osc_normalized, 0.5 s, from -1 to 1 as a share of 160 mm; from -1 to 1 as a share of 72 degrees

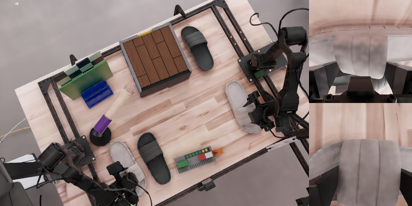R -189 -310 55, 13 40 -91, 99 -1 14, 75. L -198 291 54, 11 -49 -86, 99 2 12, 74. Camera -164 170 1386, 16 -9 -98, -45 -89 1

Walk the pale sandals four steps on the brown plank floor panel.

[0.005, -0.003, 0.005, 0.002, 0.002, -0.005, -1.00, 0.011, -0.001, 0.004, -0.005, -0.003, 0.002, -1.00]
